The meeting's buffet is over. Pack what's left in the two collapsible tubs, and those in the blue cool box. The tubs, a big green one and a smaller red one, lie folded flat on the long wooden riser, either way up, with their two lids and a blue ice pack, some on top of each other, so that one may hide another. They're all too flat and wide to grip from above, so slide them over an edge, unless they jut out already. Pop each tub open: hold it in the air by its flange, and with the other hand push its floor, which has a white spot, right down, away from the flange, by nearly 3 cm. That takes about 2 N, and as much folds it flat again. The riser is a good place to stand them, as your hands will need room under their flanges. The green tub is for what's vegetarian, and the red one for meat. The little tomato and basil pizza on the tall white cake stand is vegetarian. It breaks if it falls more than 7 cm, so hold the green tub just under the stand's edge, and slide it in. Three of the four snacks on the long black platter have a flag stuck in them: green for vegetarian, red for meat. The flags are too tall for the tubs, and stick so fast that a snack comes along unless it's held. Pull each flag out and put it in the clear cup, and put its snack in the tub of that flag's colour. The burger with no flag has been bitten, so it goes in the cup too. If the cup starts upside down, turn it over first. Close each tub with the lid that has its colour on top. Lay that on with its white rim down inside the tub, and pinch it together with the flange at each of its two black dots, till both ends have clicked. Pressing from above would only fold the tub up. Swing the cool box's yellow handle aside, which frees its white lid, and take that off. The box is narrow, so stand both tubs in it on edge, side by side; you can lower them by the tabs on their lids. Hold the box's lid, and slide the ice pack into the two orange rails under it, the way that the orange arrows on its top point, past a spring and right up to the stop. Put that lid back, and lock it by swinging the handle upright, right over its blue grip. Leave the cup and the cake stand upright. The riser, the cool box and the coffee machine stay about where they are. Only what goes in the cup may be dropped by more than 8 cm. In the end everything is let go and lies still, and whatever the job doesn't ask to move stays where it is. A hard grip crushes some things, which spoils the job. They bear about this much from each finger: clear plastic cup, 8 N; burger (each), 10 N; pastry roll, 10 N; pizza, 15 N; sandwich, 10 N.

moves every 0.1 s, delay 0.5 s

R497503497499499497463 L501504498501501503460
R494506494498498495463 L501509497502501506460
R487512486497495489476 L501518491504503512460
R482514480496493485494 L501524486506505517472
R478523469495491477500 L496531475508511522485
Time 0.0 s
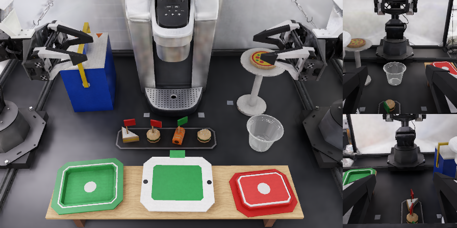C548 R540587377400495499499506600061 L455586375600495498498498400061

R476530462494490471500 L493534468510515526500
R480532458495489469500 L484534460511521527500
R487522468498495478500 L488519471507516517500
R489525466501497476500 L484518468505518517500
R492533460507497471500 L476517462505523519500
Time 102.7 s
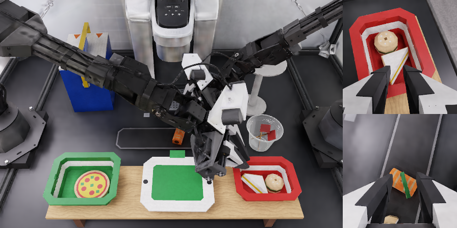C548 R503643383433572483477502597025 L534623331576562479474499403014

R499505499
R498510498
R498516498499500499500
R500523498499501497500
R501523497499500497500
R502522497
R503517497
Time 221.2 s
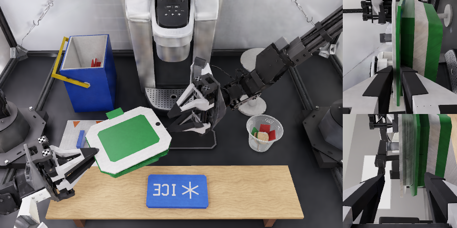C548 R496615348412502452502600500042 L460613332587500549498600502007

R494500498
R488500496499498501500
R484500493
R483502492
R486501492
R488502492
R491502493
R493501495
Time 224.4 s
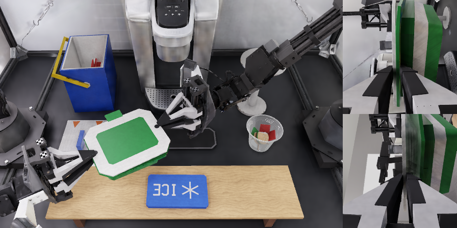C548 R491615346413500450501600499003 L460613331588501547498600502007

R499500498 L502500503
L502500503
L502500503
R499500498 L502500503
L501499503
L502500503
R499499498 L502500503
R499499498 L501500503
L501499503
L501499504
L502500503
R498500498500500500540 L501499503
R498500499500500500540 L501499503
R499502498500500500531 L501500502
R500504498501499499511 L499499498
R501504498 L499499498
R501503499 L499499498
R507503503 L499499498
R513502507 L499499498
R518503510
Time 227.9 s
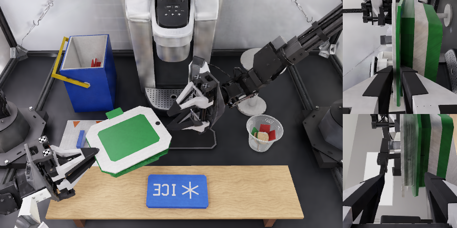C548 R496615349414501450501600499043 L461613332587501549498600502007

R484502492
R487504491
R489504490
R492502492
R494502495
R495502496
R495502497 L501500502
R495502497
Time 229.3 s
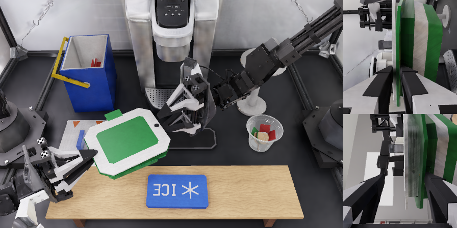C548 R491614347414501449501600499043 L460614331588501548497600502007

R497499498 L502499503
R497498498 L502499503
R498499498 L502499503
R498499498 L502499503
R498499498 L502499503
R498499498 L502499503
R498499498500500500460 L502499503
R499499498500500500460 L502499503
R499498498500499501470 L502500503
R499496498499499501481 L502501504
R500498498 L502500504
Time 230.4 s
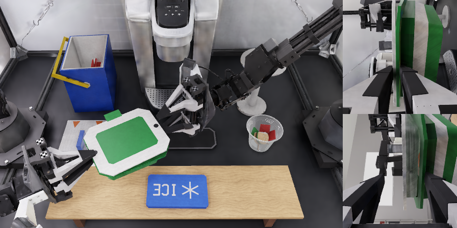C548 R491615347414501449502600499043 L460614331588501548497600502007

R500498498 L502500504
R499498498 L502500504
R500498498 L502500504
R500499498 L501500503
R500499498 L501500503
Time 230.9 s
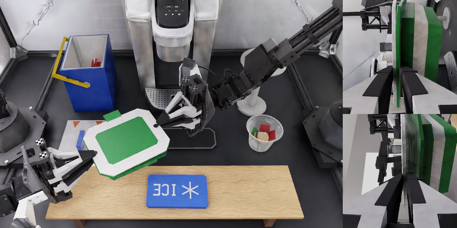C548 R490615347414501450502600499003 L460613331588501547498600502007

R500499498 L502500504
R500499498 L501500503
R500499498 L501500503
L501500503
L501500503
L501500503
R500499498 L501500503
L501500503
L501500503
R499499498500500501540 L501500503
R498499498500500500540 L501500503
R499501498501500500531
R501504500501500499512 L497499496
R501505500 L498499496
R501505500 L498499496
R508506503 L498499497
R513505508 L499499497
R519504511 L499499498
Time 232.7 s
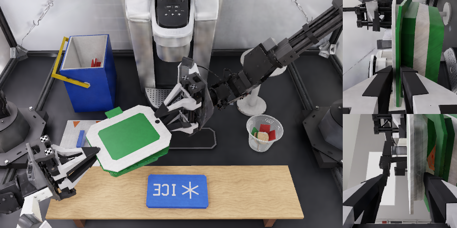C548 R490613347414499449500600498041 L461614333587501550497600502007

R520501515
R514500513
R508498510
R505498506
R504498505
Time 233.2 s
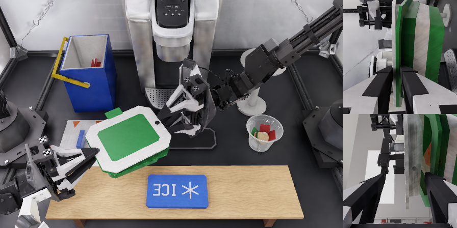C548 R492614346414501448501600499043 L461613332587501549498600502007

R503498505
R503499505
R502499505
R501499504
R501499502
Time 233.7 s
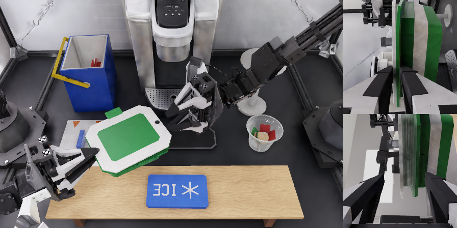C548 R495615348415501448502600499043 L461613332587500549498600503007

hold
hold
hold
hold
R500500500500500500510
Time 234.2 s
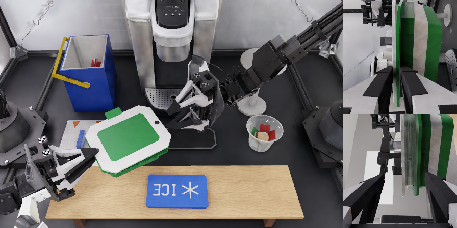C548 R496615350414501449502600499043 L461613332587501549498600502007

R500501500500500500510
R500501500500500500506
hold
hold
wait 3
R495501499500499500500
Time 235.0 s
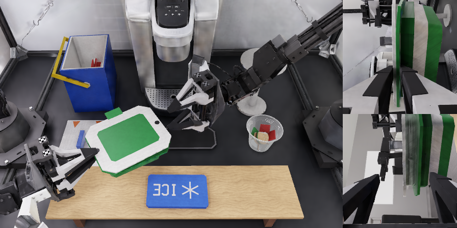C548 R496614350414501449501600499053 L461613332587501549498600502007

R491501498501498500500
R487501496
R486501495
R487502494
R488501492
R489501491
R490500491
R493501493
R496500495
R497500496
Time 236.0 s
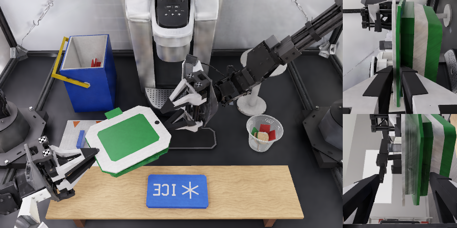C548 R492615350414501448501600500053 L461613332587501549498600502007

R497500496
R497500496
R497500495
R497500496
R498500498
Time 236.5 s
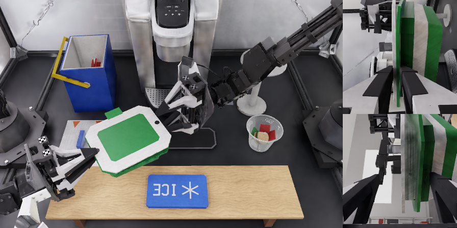C548 R490615348414501448501600500053 L461613332587501549498600502007

hold
hold
hold
R501500500500499500460
R500500500500499500460
R500500500500499500460
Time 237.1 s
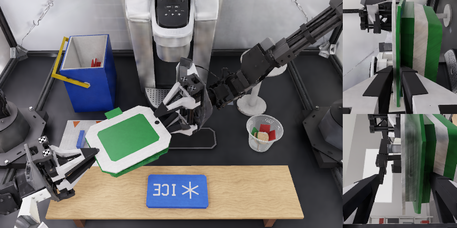C548 R489615347415501448501600500053 L461613332587501549498600502007

R500498500500500501479
R500498501500500501480
R500498501500500501480
R500498501500500501480
R500498501
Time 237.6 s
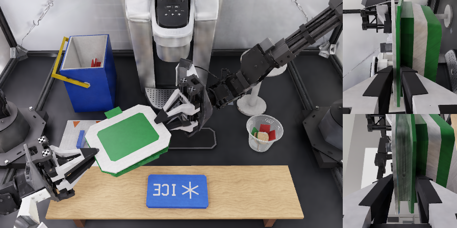C548 R490615347415502447502600500021 L460613332588500548498600502007

R500498501
hold
R500498500
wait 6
L500501500500500500514
L500500500499500500506
R500500499500500500484
R500501499500500499493
R500502499500500499493
R500502499500500499493
hold
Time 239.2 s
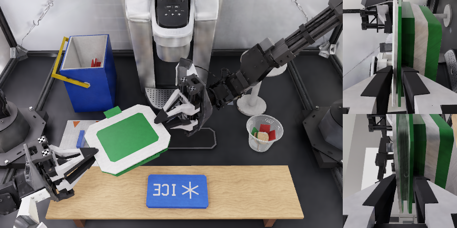C548 R490615347415501447501600500012 L460613332587501548498600502012

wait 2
R500501500501500496493
R500500500503500494493
R500499500505500493493
R501501499506500492493
R501503500504500493493
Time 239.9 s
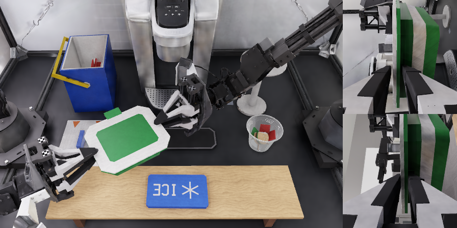C548 R489615347415501447501600500007 L460613332588501548498600502013

R502504500503500496493
R502506500502500498493
R502507500
R501507500
R502507500
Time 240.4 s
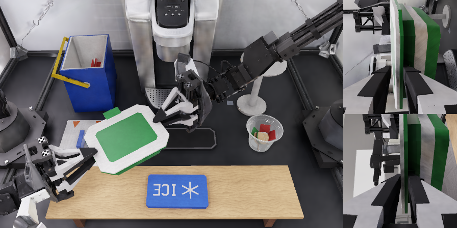C548 R489613347415508448508600503007 L460613332588501548498600502013

R502507499
R502506499
R502506500
R501505500
R501504499
R501504499
R501503500
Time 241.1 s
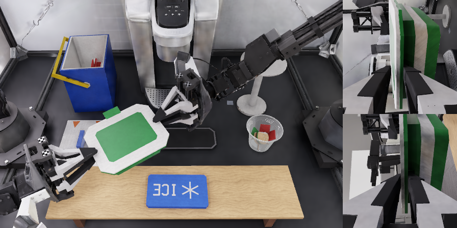C548 R489613347415511448510599505007 L460613332588501548498600502013

R501503500
R501503500
R500502499
hold
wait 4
R500500500499500502493 L500500499500500500488
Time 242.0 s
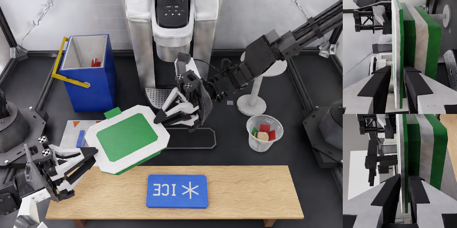C548 R490614347415512448511599505007 L460613332587501548498600502013

R500499500497499505493 L500500500501500500488
R500499500496500506493 L500500500500500500494
R500498500496500507493 L500500500500500500494
R500495501497500506493 L500501500501500500494
R500495501498500504493
R500496501
R500496501
R500495501
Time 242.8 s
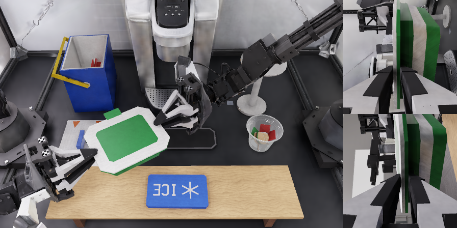C548 R489615347415509447508600504008 L460613332588501548498600502006

R500495501
R500495501
R500497501
R500497501
R500498500
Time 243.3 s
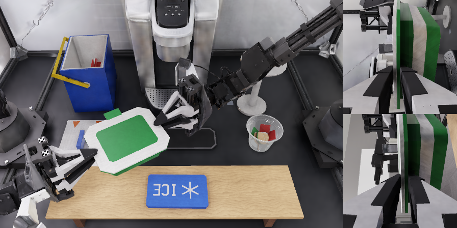C548 R489616347415504447504600501007 L460613332588501548498600502006

R500497501
R500497501
R500498500
R500497500
R500497500
hold
R500498500
hold
hold
L500500500500500500523
L500500500499500500523
L500500500500500500517
R500498500
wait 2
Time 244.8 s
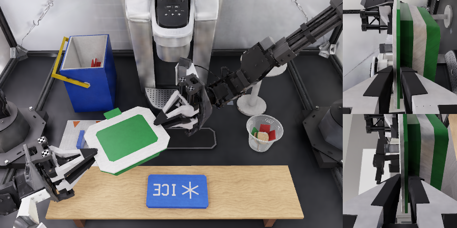C548 R489615347415503447503600501007 L460613332588500548498600502009

hold
L494500496
L488501493
L483500490
L481500486
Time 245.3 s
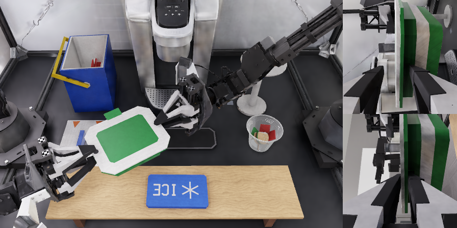C548 R489615347415503447503600501007 L460613332588500548498600502028

L487499490
L494499494
R502500499504498501493 L499499496
R504499498508497503493 L500499497
R508498497519495507493 L501498499495498500500
R511496495527493511493 L502497501491497501500
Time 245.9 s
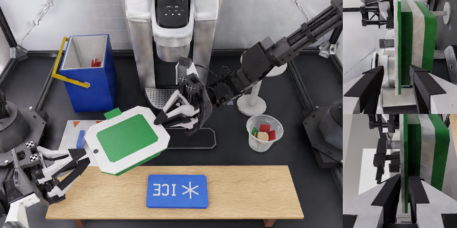C548 R489615347415503447503600501007 L455614330587500549498600503028

R516495499536489514493 L506494505480495503500
R519496503542487516493 L509491509471492504500
R518496511540489516493 L512487514461489505500
R515498516535491514493 L514485516454487505500
R510500514525494509494 L515483516450486505500
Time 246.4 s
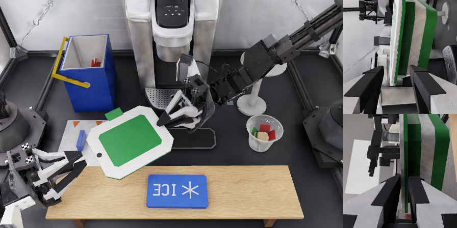C548 R491614346417506444497599515007 L455614329587501549498600501028

R507502512518496506494 L516483515449485506500
R503502508510498503494 L517483514449486506500
R500503505505499501494 L516483513449486506500
R498503504 L517481512449486505500
R498502504 L517480510449486505500
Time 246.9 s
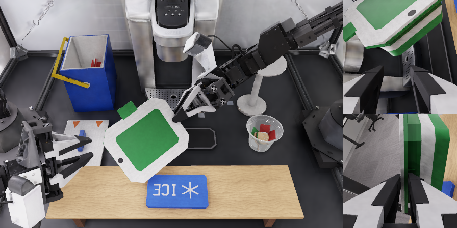C548 R499612348424520438469573561007 L458611335578533553495588453028

R497501504 L518479510449486505500
R497501504 L518478510449486504500
R497501504 L519477509449487503500
R498501502 L520475510450486503500
R498501502 L518476508455487502500
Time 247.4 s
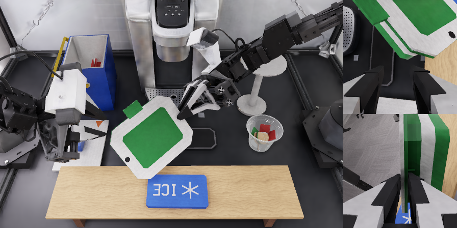C548 R500612350426524437464564568007 L464607343561573530508532406028

R498501501 L517477506461489501500
R498501501 L513480502472493499500
L511483501480495498500
L508488498489498497500
L506492498495500497500
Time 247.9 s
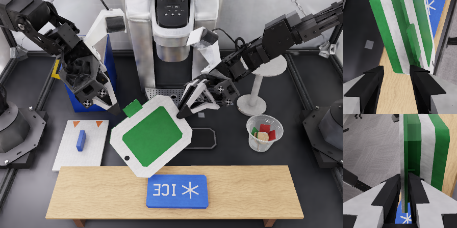C548 R500612351425525438465564568007 L469603348550585487529469409028

L505494498499501497500
L505496499
L505495499
L505496499
L505495500
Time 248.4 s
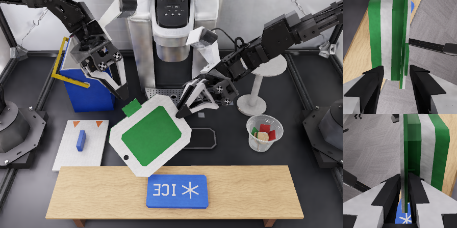C548 R500612351425525438465564568007 L473598351551577461541438433028

L504497500
L502498500
hold
hold
hold
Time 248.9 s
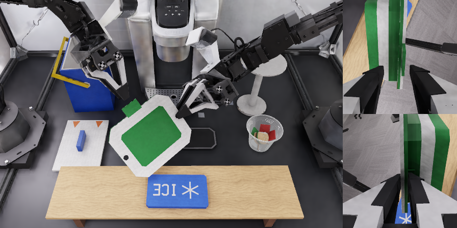C548 R500612351425525438465564568007 L473597350552576460540437433028

hold
L502504496501500500494
L505508492502501499494
L506512489
L505513486501502499500
L503513489
L501513492
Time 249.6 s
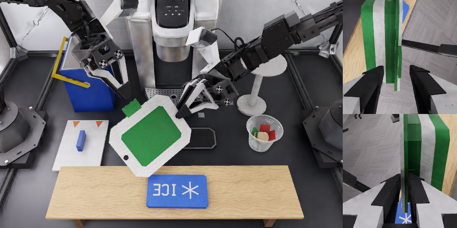C548 R500612351425525438465564568007 L474597350553575460539437433027

L499512496
L497509497
L496508498
L496507497
L496507498
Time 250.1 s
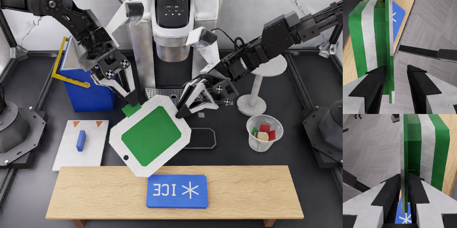C548 R500612351425525438465564568007 L478599347555574461536437431022

L496507498
L496505498
L497503499
hold
hold
hold
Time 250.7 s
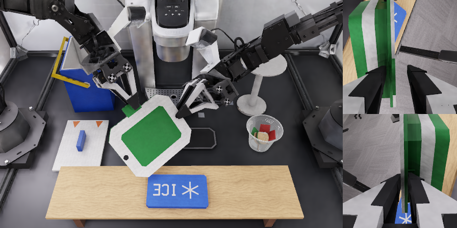C548 R500612351425525438465564568007 L478601347555574461536437431022

hold
L500500500500500500478
L500499500500500500478
L500499500500500500490
hold
hold
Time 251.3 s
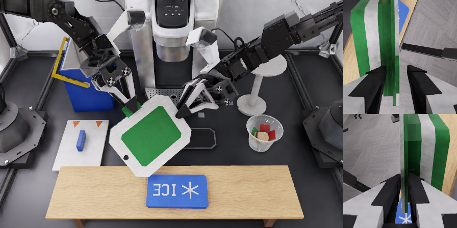C548 R500612351425525438465564568007 L477602346554575461537438431022

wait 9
R500500500500500500520
R501500499500500500520
R500500500500500500515
hold
hold
hold
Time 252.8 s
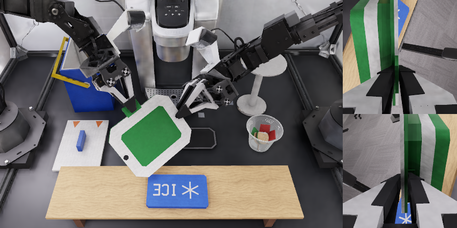C548 R500612351425525438465564568007 L477602346553575461537438431003

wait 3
R506499505
R512497508
R523496511502499500500
R532498511504497500500
R546502501511492500500
R555506491516488500500
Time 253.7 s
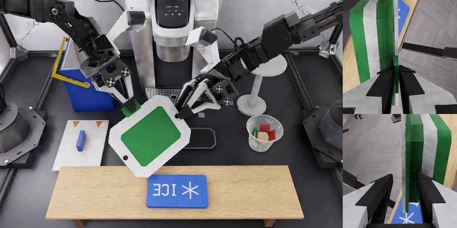C548 R500612351425525438464564568025 L477602346553575461537438431003

R567509482521483501500 L497497505500498501498
R574513479524481501500 L494495511501496503498
R578515477526480500500 L486489526501491506498
R579516476527479500500 L481484540501487509498
R577516478527479500500 L474479555502482512498
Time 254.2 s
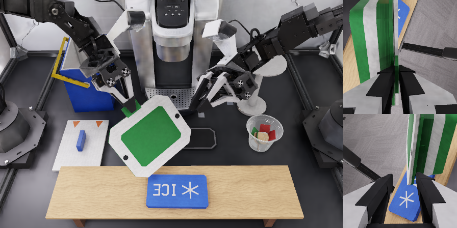C548 R511610354429529436459556572025 L477602346553575461537438431003

R575517480527480500500 L469477561502480515498
R565516484523483500500 L466476565502479516498
R554515486520485500500 L465477566502478516498
R537514492515490499500 L464481566502478517498
R524512495511494499500 L464484566502478518498
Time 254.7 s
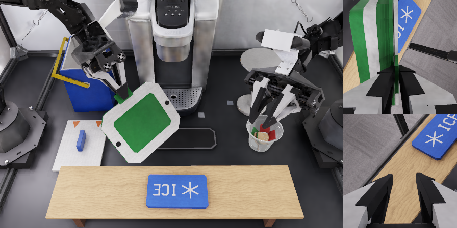C548 R542612346446551434436526572025 L472598355551580467550442436003

R511511499506498498500 L463488566501477518498
R504510500503500498500 L463492567501476519498
R500508501501501497500 L463496567500476519498
R499508501501501497500 L463499568500476520498
R499507501501501497500 L464500565500477519498
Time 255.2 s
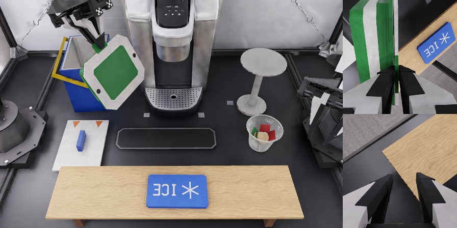C548 R567614339458568440420504560025 L457588382539591484579458455003

R499507500 L465501561500479518498
R499506500 L472505548500483514498
R499505500 L478510537500487511498
R500503500 L488517520499493507498
R500502500 L494522509499497505498
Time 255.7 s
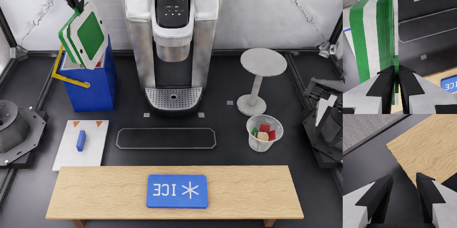C548 R569614339459570442419502559025 L443583408521598495596479483003

L497518503498499503498
L496513501498499503498
L496509500498499503498
L496508500498499503498
L496507499498499503498
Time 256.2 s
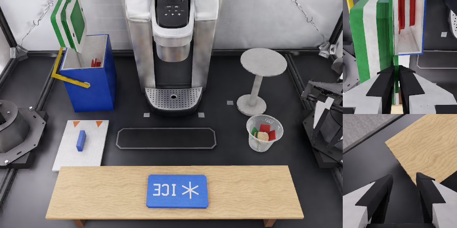C548 R569616339460572443420503559025 L432585427505600499600495506003

L495507500498499503498
L497505500
L498504500
L499502500
hold
